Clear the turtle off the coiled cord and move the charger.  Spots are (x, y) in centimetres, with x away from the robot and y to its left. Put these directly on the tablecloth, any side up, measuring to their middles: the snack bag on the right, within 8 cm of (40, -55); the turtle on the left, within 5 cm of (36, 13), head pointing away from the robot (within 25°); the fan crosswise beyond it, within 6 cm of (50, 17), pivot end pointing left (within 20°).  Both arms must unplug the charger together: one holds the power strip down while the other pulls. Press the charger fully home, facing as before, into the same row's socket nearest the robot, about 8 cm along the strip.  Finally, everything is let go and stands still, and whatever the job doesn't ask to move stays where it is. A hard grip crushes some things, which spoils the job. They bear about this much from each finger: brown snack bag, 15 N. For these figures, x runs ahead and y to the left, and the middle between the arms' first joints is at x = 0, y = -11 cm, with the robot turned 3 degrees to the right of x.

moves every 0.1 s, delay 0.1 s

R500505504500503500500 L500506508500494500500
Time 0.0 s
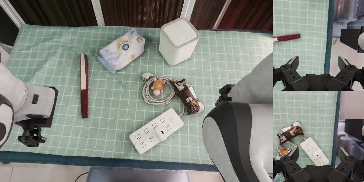C566 R556639288500600504497504400085e555558167 L431645287501600497499497400085e429557172

R500511509499506500500 L501513517500487500500
R500519516499510501500 L501520525500484500500
R500522520498512501500 L502521527500482501500
R500522521498513501500 L502519527500482501500
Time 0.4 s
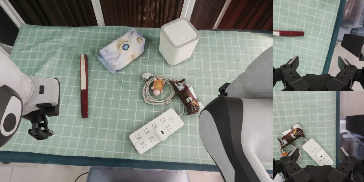C566 R556645292499600503486502401085e554556173 L431651294501600498518498402085e431554180

R499522520498513501500 L502518526500482500500
R499523521499513501500 L502519527500481500475
R500523520499513501500 L501520527500481500475
R499523521499513501500 L503520527500482501478
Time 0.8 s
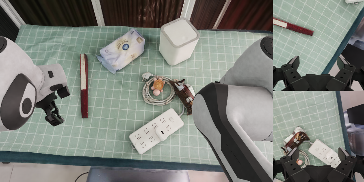C566 R556654300498600500467500406085e553552187 L431659305501600498545498411078e432551195

R499523521498513501500 L502519527500482500487
R499523521498513501500 L501519526500482501500
R500523521499513501500 L501519526500482501500
R500523521499513500500 L502520527500482501500
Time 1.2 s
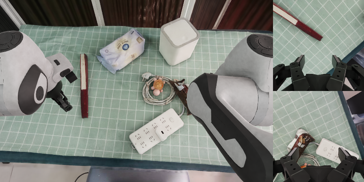C566 R556664309496600499449497414085e553550202 L432667315501600499568498427060e432550210

R500523520498513500500 L502520527500482500500
R499523521498513501500 L500520527500482500500
R500523521499514501500 L501520527500481501500
R500523520499514501500 L502520527500481501500
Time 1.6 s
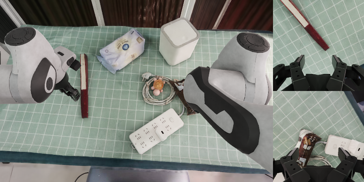C566 R556674317495600497432495426085e554551216 L432676326501600499586498449060e430552224

R499523520499513501500 L502520527500482501500
R499523521498513501500 L501520527500482500500
R500524521498513501500 L501520527500482501500
R499524522498513501500 L502520527500482501500
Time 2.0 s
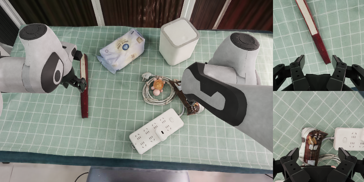C566 R556683324493600496419492442085e556554229 L433684336501600499597499475060e428557237

R499523521499512501500 L502519526500482501500
R500514512499507501500 L501511516500490500500
R500511509500506500500 L500510513500492501500
R500510508500506500500 L500510512501490501500
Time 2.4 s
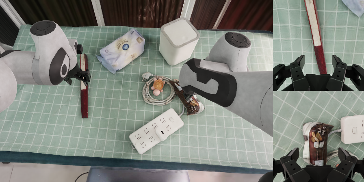C566 R556691331491600496412490454085e557558240 L433690345500600499600500496060e428562248

R499514510499505500500 L501513515500491500500
R500514508499505501500 L501513513500493500500
R500508505500503501500 L500508508500495500500
R500504502 L501506504
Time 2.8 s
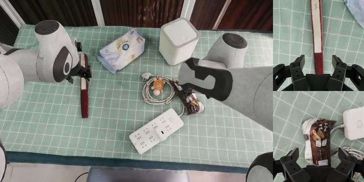C566 R556696334490599496408489461085e558561244 L433695350500600500600500508060e428565253

R499505501 L501508503500498500500
R499506501 L500509504500497500500
R499506501 L501508504
R500505501 L501507504500498500500
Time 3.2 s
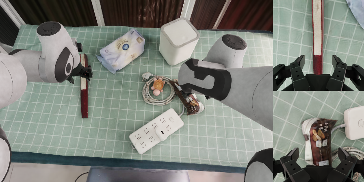C566 R556698334490599496408489462085e558561245 L433698351500600500599500511060e428567255

R500504501 L501505503
R500503501 L500503502
R500502501
hold
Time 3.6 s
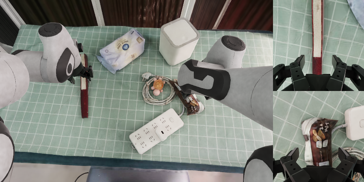C566 R556699334490599496408489461085e558562246 L434699351500600500599500513060e428568256

hold
hold
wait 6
R498510502 L498508503
R497521503500501500500 L496517506
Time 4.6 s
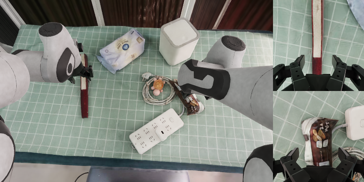C566 R556699334490599496408489461085e558563247 L434699352500600500599500513060e428568257

R497528503 L497523506
R497527502 L499521503
R498520501 L500517500
R497518500 L499516500
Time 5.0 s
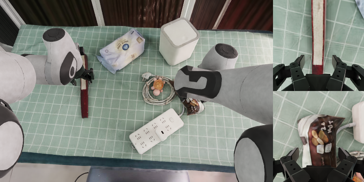C566 R555710335490599496408489462085e558567253 L433708353501600499599500513060e428573261

R499510500500500500493 L499510500501501501460
R499503500500500500493 L500503501501501501460
R500497501 L500497501500500500460
R499498499 L499498499500500500460
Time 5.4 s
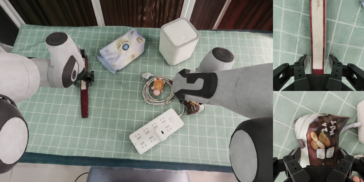C566 R555714335490599496408489462078e558569256 L433712353500600500599500512044e428574263

L499499499500500500461
L500499500500500500470
L500500500500500500471
L500500500500500500471
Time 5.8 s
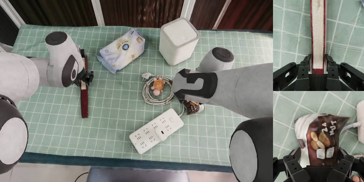C566 R555714335490599496408489462078e558569256 L433711353500600500599500513029e428574263

L500500500500500500471
hold
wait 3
R506500501 L500490500
R512500501 L500481500
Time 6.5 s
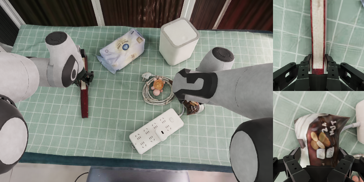C566 R555713335490599496408489462078e558569256 L433711353500600500599500513029e428574263

R515500502 L501473499
R511500502 L501475498
R506501502 L501482497
R505501501 L500487498
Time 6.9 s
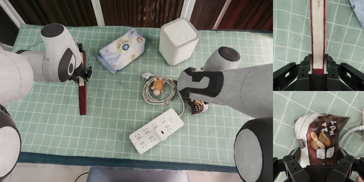C566 R559713335490599496408489463078e560569256 L433702354500600500599500513029e428570259

R506502501 L500489498
R506501502 L500490498
R505501502 L500491498
R506501502 L501492499
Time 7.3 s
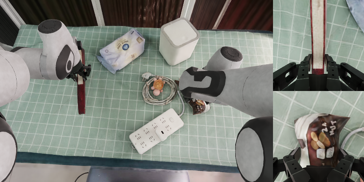C566 R561713335490599496408489463078e560569256 L433698353500600500599500513029e428568257

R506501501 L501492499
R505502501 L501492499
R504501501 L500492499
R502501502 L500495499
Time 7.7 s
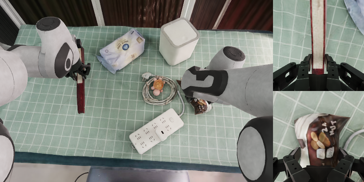C566 R563713335490599496408489463078e561569256 L433695353500600500599500513029e429567255

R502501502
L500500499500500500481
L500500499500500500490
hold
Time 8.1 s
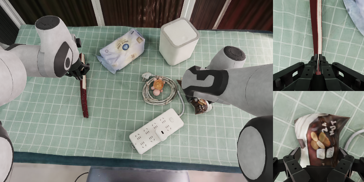C566 R563713336490599496408489462078e561569256 L433694353500600500599500513003e429567255

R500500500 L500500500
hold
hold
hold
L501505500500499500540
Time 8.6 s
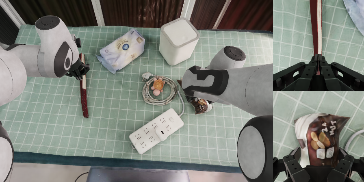C566 R563713336490599496408489462078e561569256 L433694353500600500599500513001e429567255

L502510499500498500540
L504515499500498500540
L504515500500498500540
L502515501501498500539
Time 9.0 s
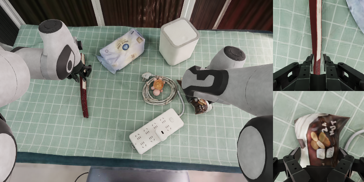C566 R563713336490599496408489462078e561569256 L434699353500600499599500515025e429568257

L500516501501499500531
L500517500500500500523
L500515500500500500514
L500510502500500500506
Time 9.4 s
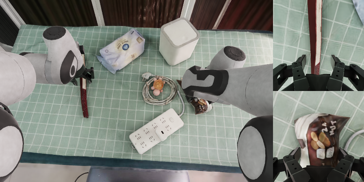C566 R563713336490599496408489462078e561569256 L434705352500600499599500517057e429571260

L500506502
L500505501
L500506501
L500508501
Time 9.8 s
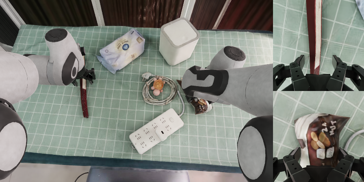C566 R563713336490599496408489462078e561569256 L434708353500600499599500517060e429573261

L500509501
L500507501
L500503501501500500460
L500500501501500500460
